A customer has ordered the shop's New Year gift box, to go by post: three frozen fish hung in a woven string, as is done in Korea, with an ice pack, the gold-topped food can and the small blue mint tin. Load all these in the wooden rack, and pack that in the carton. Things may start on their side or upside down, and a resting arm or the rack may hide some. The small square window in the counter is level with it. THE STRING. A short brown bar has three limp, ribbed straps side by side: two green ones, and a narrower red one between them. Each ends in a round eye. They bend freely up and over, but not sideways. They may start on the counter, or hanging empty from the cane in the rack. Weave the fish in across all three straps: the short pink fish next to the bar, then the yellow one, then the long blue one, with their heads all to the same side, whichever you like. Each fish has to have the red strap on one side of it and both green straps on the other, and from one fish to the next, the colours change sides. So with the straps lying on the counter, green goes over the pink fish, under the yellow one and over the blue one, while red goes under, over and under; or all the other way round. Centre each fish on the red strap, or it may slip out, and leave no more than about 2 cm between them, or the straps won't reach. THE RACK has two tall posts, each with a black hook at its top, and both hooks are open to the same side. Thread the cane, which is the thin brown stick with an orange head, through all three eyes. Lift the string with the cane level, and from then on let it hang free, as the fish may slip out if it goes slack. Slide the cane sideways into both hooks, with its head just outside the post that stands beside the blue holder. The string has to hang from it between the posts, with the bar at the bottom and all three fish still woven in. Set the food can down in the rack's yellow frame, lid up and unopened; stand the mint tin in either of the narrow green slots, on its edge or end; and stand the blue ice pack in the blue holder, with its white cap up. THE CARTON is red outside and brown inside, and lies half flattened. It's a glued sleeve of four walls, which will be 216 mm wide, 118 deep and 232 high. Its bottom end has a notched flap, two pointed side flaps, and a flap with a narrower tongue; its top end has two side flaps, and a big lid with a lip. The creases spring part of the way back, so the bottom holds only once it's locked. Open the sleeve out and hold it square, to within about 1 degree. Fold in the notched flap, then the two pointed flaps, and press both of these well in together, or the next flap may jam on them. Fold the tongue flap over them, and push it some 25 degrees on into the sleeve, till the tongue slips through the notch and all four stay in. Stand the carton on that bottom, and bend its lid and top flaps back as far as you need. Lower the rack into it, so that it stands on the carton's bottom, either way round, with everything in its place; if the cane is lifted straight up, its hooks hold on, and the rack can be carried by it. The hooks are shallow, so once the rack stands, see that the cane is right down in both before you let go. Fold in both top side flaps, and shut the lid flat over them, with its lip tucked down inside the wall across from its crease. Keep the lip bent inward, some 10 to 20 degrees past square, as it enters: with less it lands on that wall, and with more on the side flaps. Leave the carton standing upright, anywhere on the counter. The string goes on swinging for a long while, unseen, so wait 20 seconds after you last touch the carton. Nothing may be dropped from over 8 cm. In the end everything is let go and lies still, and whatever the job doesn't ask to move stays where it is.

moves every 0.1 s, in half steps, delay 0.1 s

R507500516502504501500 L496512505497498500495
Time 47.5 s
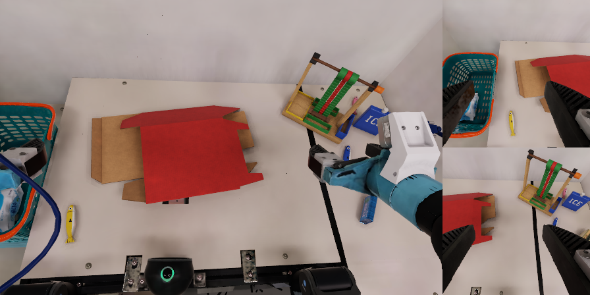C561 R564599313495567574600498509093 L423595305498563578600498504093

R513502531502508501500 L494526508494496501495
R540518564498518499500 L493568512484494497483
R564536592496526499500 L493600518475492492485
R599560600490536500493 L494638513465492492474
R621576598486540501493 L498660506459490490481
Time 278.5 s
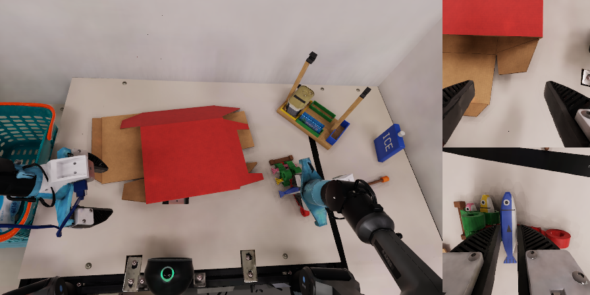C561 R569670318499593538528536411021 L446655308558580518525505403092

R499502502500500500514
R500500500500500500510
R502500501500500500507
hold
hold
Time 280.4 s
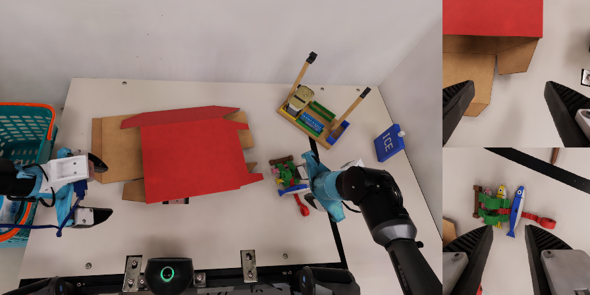C561 R567655317495594533553530421046 L446655308558580518525505403092

R494492539492374465508
R495504537491374464512
R497510539491374464509
R496510533491392470505
R498510527492406472500
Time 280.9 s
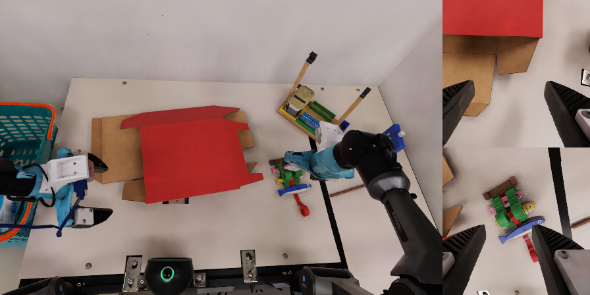C561 R566655326492597521599510491063 L446655308558580518525505403092

R498506519495434481500
R495502512497454487500
R499498504498476493500
R502496501499488494500
R503496497
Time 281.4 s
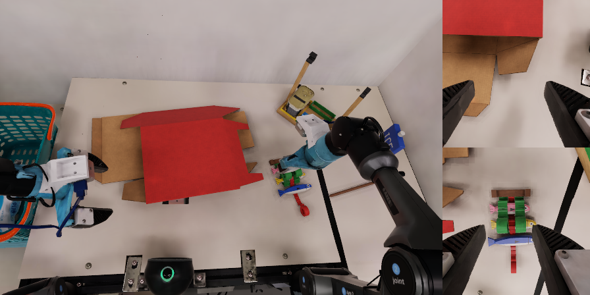C561 R565656330494598517596501528064 L446655308558580518525505403092

R503496497
R503496497
R503496497
R503496497
R503496497
R501496498
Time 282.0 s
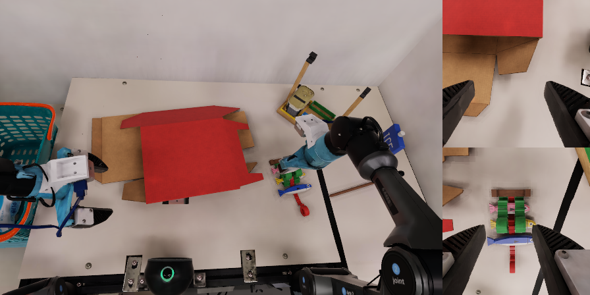C561 R565656330495598517596500530064 L446655308558580518525505403092

hold
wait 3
R502510507
R503524513
R503546513497502497500
R502564510493502496500
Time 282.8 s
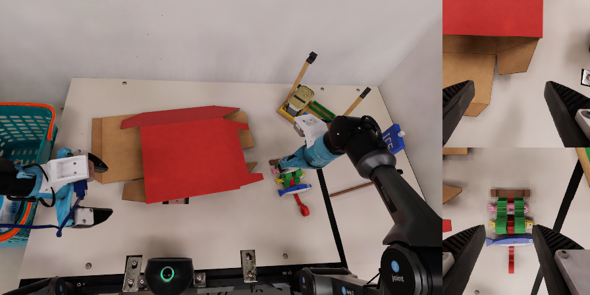C561 R565657331496599516595499531064 L446655308558580518525505403092

R500562497490502497500
R499552489488502498500
R500532490493502499500
R501518493
R501512496
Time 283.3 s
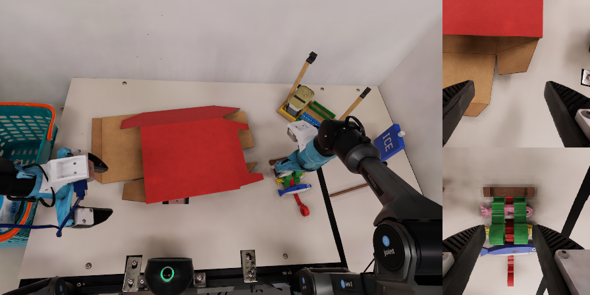C561 R565666331497599511595499530064 L446655308558580518525505403092

R500510497
R500510497
R501510496
R501510496
R501510496
R501510496
R500510497
R500510497
R501508498
R501508498
R500506497
R500506497
R501506496
R503506497
R501506498
R501506498
R501506498
R501506498
R501506498
R501506498
R501504498
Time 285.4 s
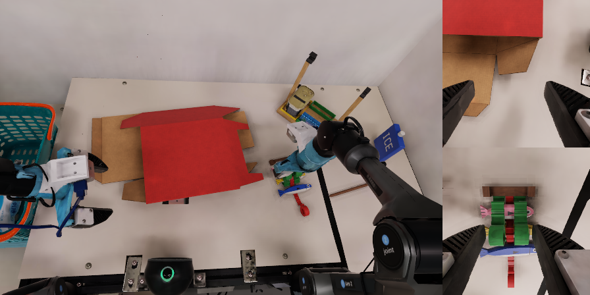C561 R565667331497599510595499530064 L446655308558580518525505403092

hold
hold
hold
R500502497499500502476
R501502498499500502476
R498502499500500500486
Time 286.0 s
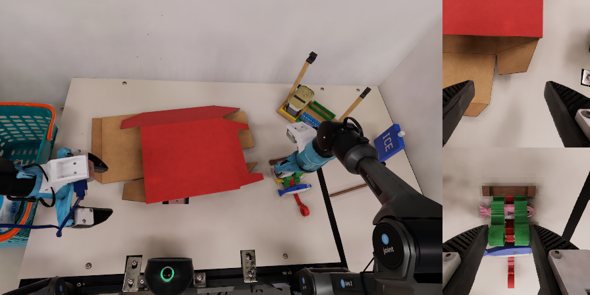C561 R565667330497599510595499530052 L446655308558580518525505403092

R498500499500500500491
R498500499500500500491
R500500500500500500491
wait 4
R497488495503500503490
R495476491506500505490
R498448475516500508490
R502426463525500513490
R509440448528502513490
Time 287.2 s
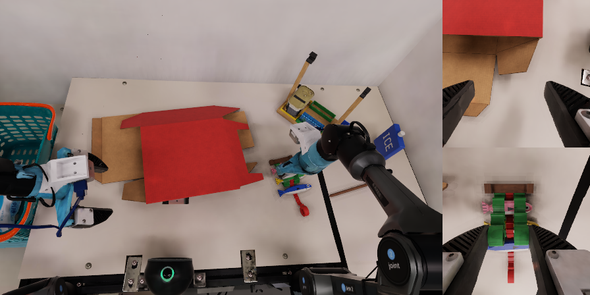C561 R565663328496599516595499530050 L446655308558580518525505403092

R516464440529502511490
R521506434528502507490
R527536436526502506490
R525554448522502502490
R522560464517500501490
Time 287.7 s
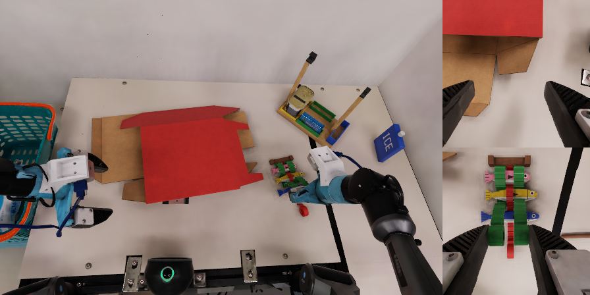C561 R570662314490594532596501528050 L446655308558580518525505403092

R512548476511496499490
R505536481504494498490
R502516491504494498490
R500504497
hold
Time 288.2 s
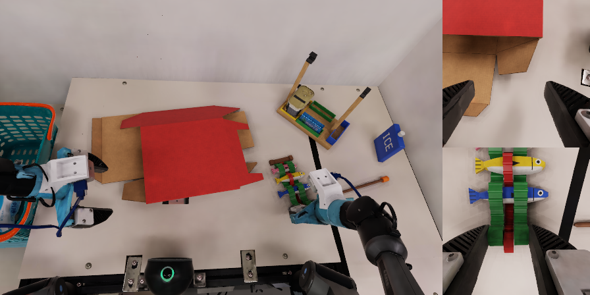C561 R572672308490593535595499530050 L446655308558580518525505403092

R496498502
R496498502
R496498502
R497496503
R497496503
R497498500
hold
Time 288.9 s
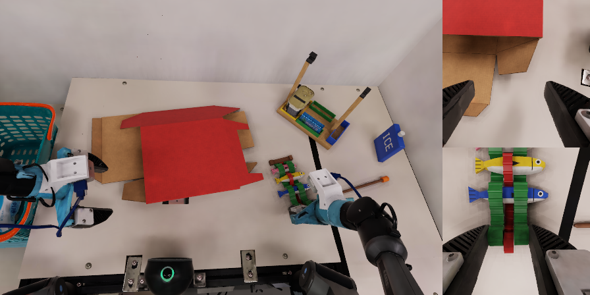C561 R572672308490593535595499531050 L446655308558580518525505403092

hold
hold
R497498500
R497498500500500500515
R499498502500500500515
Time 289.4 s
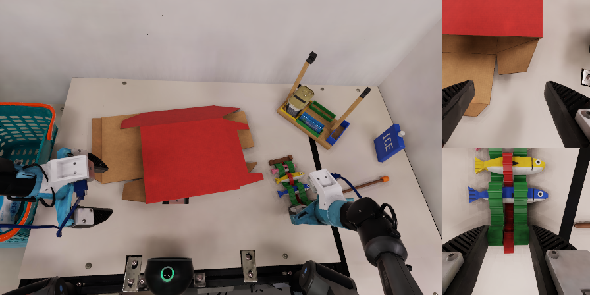C561 R572672308489593535595499531052 L446655308558580518525505403092

R499498502499500502510
hold
hold
hold
hold
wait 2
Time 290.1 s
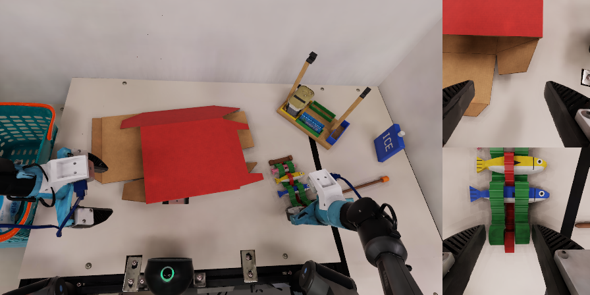C561 R572672307489593535595500531063 L446655308558580518525505403092

R500498503
hold
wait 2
R495490488496498502500
R488482477489496504500
R493460471489496501500
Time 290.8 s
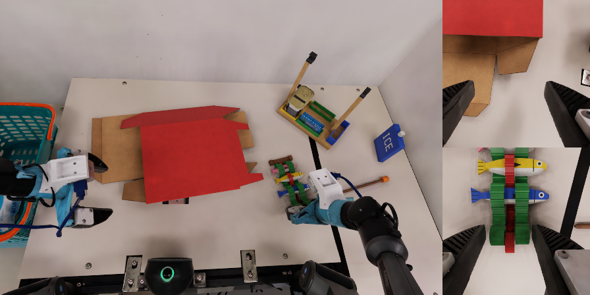C561 R571671308489593535595500531063 L446655308558580518525505403092

R504440470490496497500
R517446467485498490487
R527460465480502486487
R523476478485506487492
R518484494495506491500
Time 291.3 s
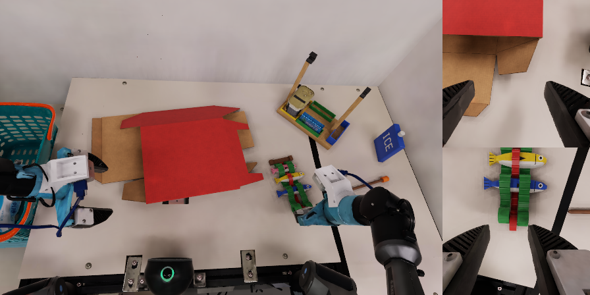C561 R572662302490597524594502533051 L446655308558580518525505403092

R509492502499506494500
R506496502
R506496499
R506498499
R506498499
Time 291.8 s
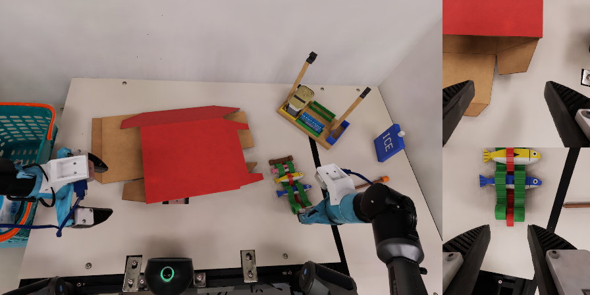C561 R573660301492597522595501530051 L446655308558580518525505403092

R506498499
R506498499
R506498499
R506498499
R504498501
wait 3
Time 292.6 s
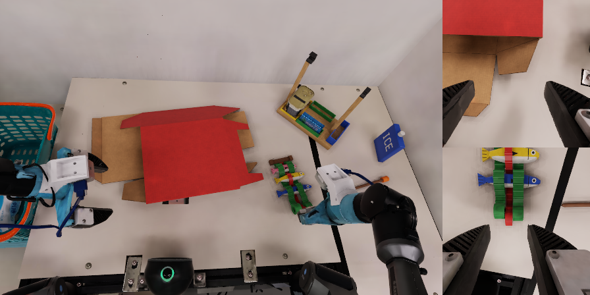C561 R574660301493597522595500530051 L446655308558580518525505403092

R508508491494498495470
R515518479485498490470
R515534473476498488462
R511546471471500489476
R504554480472502493491
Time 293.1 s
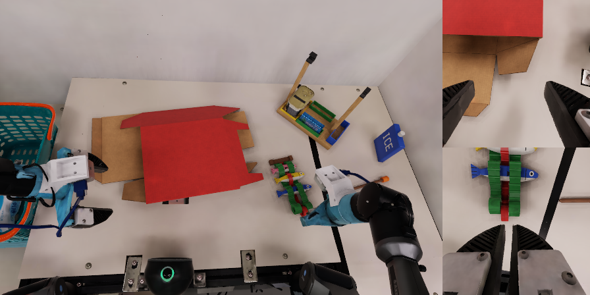C561 R576662299499599516595496531005 L446655308558580518525505403092

R498558490480504496500
R494550498486502499500
R490542500487502500500
R490528502489502501500
R489518507492502501500
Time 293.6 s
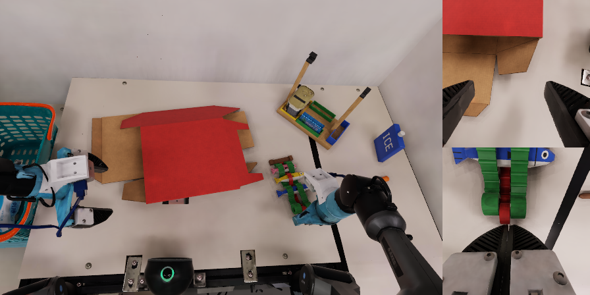C561 R575671298501600503595498531000 L446655308558580518525505403092

R491510514
R493506521
R496504520
R496504515
R498504509
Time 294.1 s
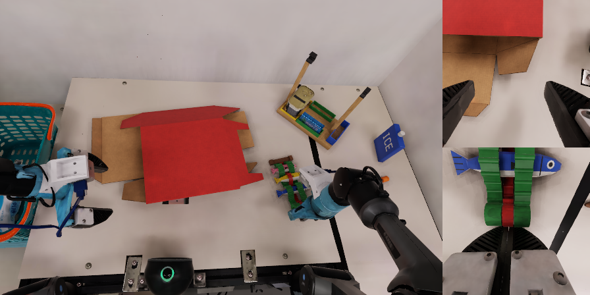C561 R573672301501600500595499530000 L446655308558580518525505403092

R499506504
R500502490499500502500
R501498477499500504500
R499482470505500507515
R496472468510502510515
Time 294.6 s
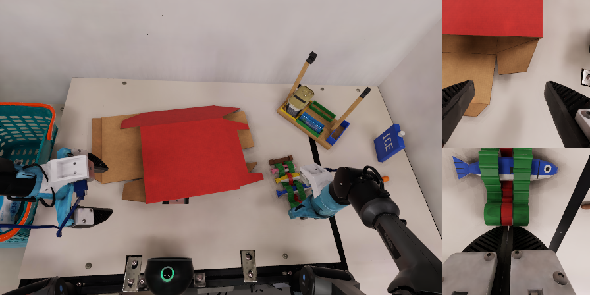C561 R573672302501600501595499530000 L446655308558580518525505403092

R489456478515500513532
R488446493523498513523
R495454503522498508512
R502464510519496502500
R504480508512498502500
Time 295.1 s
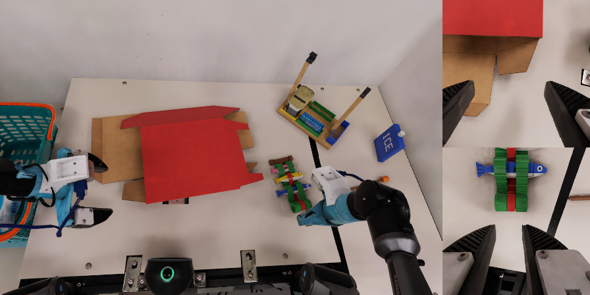C561 R573663299495599514596500530035 L446655308558580518525505403092

R499492504
R497498500
R496500499
R496500499
R496500499
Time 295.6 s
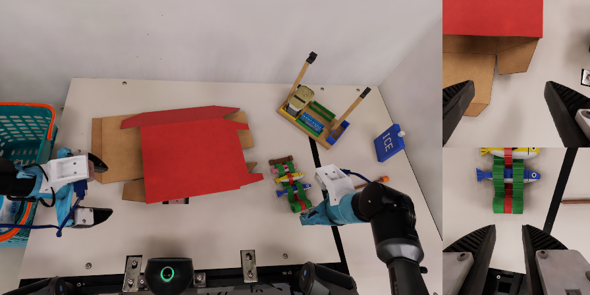C561 R574660300495598519595499530035 L446655308558580518525505403092

R496500499
R496500499
R496500499
R496500499
R496500499
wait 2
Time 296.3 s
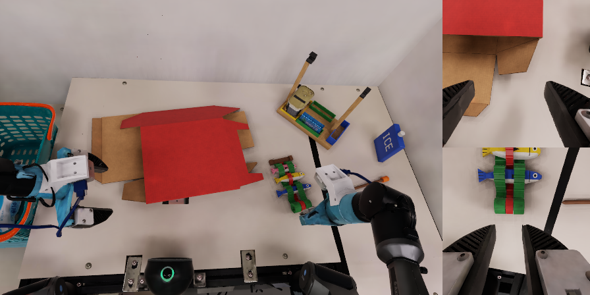C561 R574660300494598519595499530035 L446655308558580518525505403092

hold
R514498511502506494495
R528496523505514488495
R545490553511534483480
R557484578518550481482
R549480600524560486477
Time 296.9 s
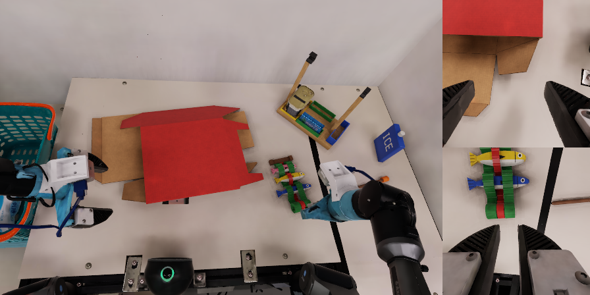C561 R577659304502597524598494520019 L446655308558580518525505403092

R537480609529564493485
R530490592525558495500
R529502571518550497500
R535502565514550493500
R539502569510552488500
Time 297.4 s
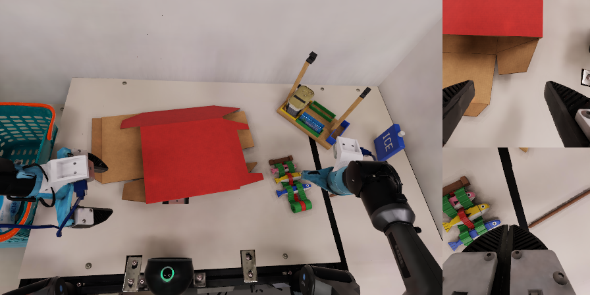C561 R584657321518593532597489478000 L446655308558580518525505403092

R544504585516560487500
R547508596521566487500
R538518604527566489500
R527526608532564493500
R512530595532554496500
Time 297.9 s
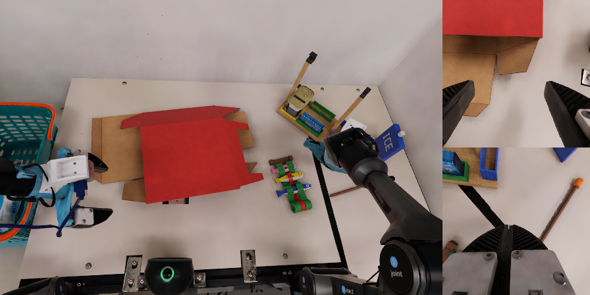C561 R593659337539588528576486437000 L446655308558580518525505403092

R503532581530544499500
R495528556523532501500
R492522538516524503500
R492514522509512502500
R494508513
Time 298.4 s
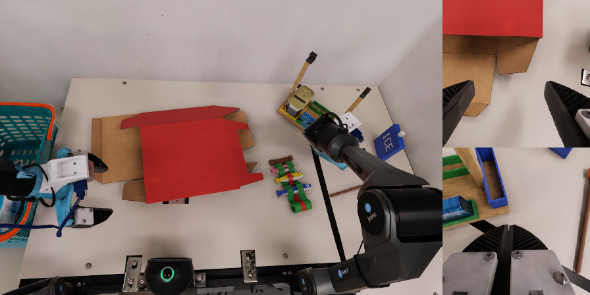C561 R594665349547583530555499416000 L446655308558580518525505403092

R496504507
R496502507
R496502507
R499502507
R499502507
R499502507
R498502506
R498504506
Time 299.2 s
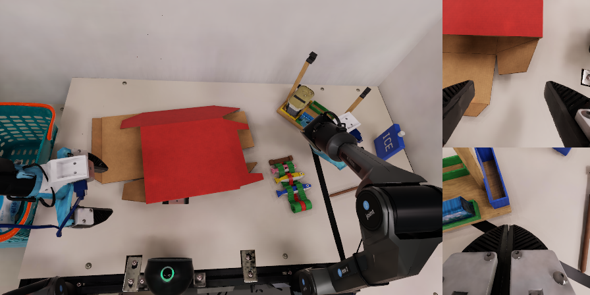C561 R593665350547583530554500416000 L446655308558580518525505403092

R498504506
R498504506
R498502506
R498502506
R498502506
R496502505
R496502505
R499514514503494500500
R502524523504492498500
R507532526503492500500
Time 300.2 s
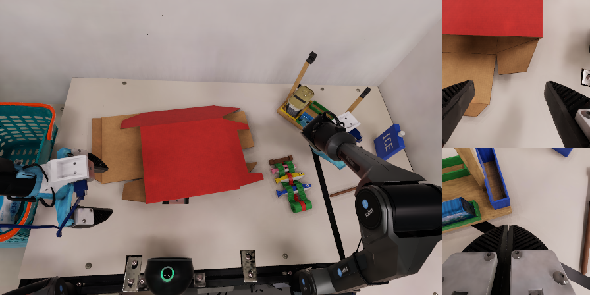C561 R593666351547583531554500416000 L446655308558580518525505403092

R512538520
R517528517499496502500
R522516518500494500500
R523506522500488500500
R522502526501480498500
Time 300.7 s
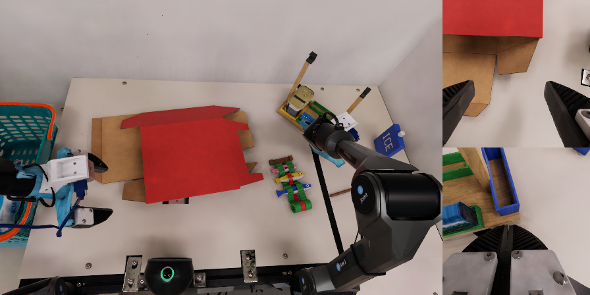C561 R596671355545583533557502418000 L446655308558580518525505403092

R524502525501478498500
R525504523500478500500
R525504523500478500500
R523504522500478500500
R523504522502480501500
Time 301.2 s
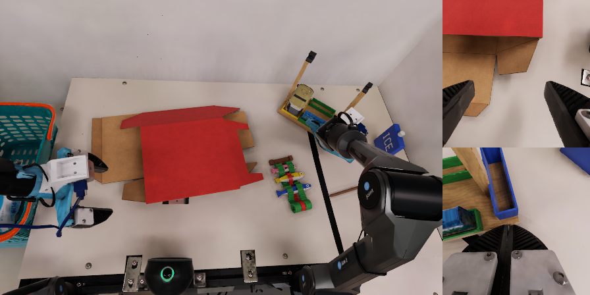C561 R601671359541582539567501426000 L446655308558580518525505403092

R522504523502480501500
R522504523502480501500
R521504525502480501500
R521504525502482501500
R521506525502482501500
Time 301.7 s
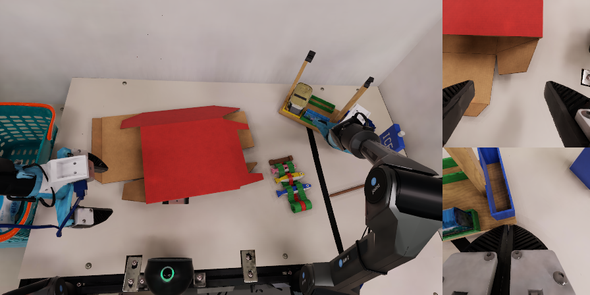C561 R606671363535583544576502435000 L446655308558580518525505403092

R516506524499482502500
R516506524499482502500
R515506523500482500500
R515506523500482500500
R517506520498482496500
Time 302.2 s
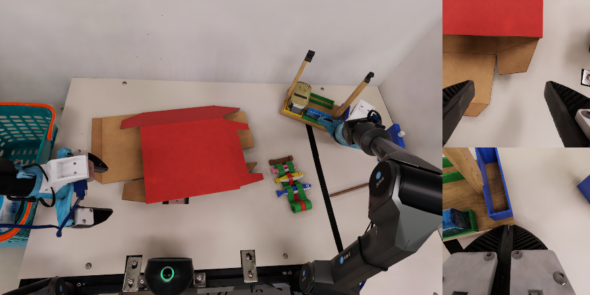C561 R610671367529583547583502445000 L446655308558580518525505403092

R517506517496480492500
R512506510498486493500
R506506508500492497500
R503506505
R503506505
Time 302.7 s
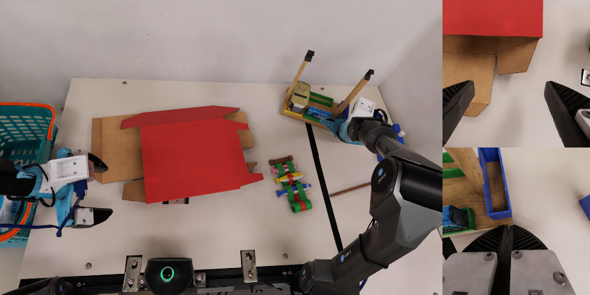C561 R612671369527583548588498453000 L446655308558580518525505403092

R501500496
R499496486502502501500
R495484472
R491472461
R493470468
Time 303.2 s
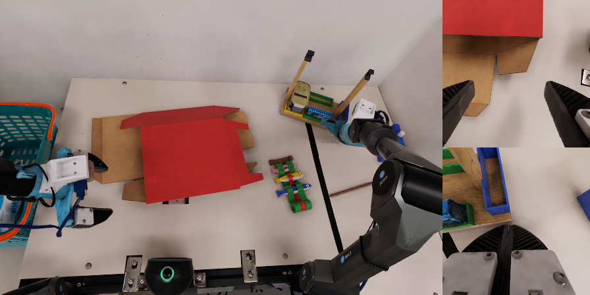C561 R611669367527583548588499453000 L446655308558580518525505403092

R496476476500498500500
R497488485
R499496489
R499500492
R499502492
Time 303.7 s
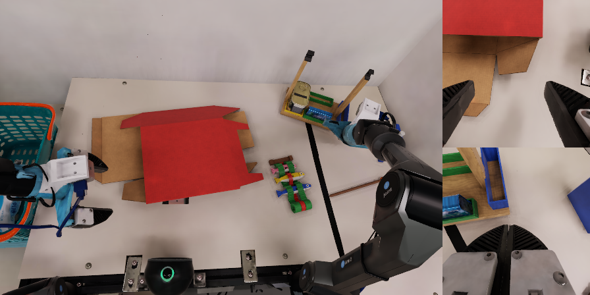C561 R611665364527583549589499454000 L446655308558580518525505403092

R499500494
R499500494
R499500494
R499500494
R499500494
R499500494
R499500494
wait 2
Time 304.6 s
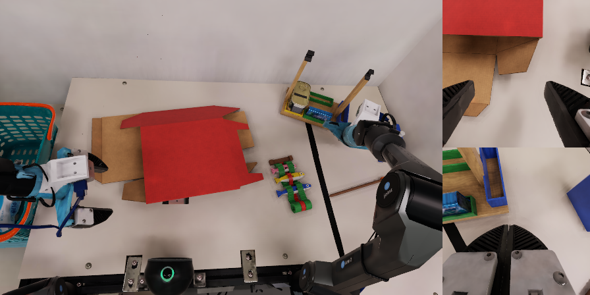C561 R611666363526584548589499454000 L446655308558580518525505403092

hold
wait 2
R506496487497504503514
R510494469494508508508
R524474442488506511518
R537458421487500513513
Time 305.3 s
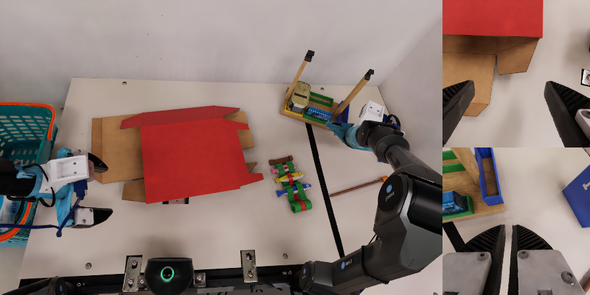C561 R612664360526585547587500452011 L446655308558580518525505403092

R531438425493490512525
R521420440501484511518
R519414456511470506511
R519414461517460501500
R543430470513456497500
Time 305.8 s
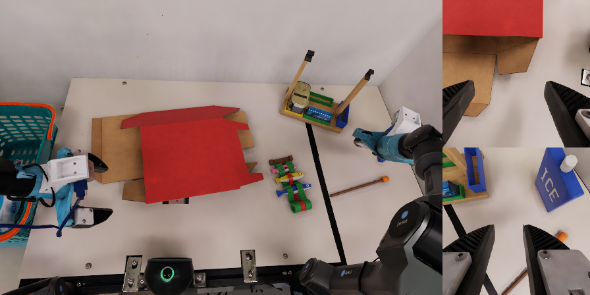C561 R619651345516586548591506459038 L446655308558580518525505403092

R563444477504454495500
R586468490502458491500
R599494499503464490500
R584510502503474490500
R567512501502482491500
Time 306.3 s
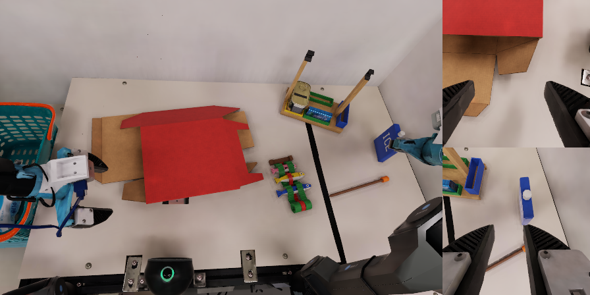C561 R636642342507583556599502485039 L446655308558580518525505403092

R534508502501488496500
R512504505500494500500
R498502506
R496502505
R496504505
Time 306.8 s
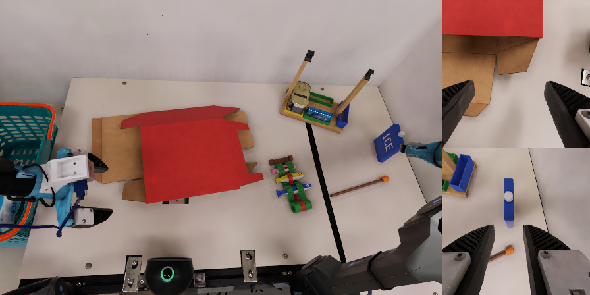C561 R643643341508582557599498490039 L446655308558580518525505403092

R496502505
R496502505
R496504505
R496504505
R496502505
R496502505
R496504505
R496502505
R504512517502500501500
R511520530503502500500
R511538543
R509550552
R500548544500498503500
R492544532499494504500
R492528519499496504500
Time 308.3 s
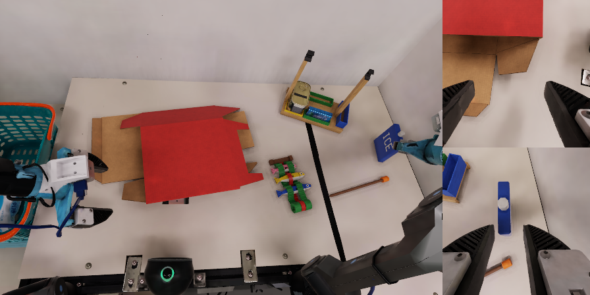C561 R645650348508582557599498489039 L446655308558580518525505403092

R493516512
R494510511
R494508508
R494508508
R494508508
R494508508
R494508508
R494508508
R495508506
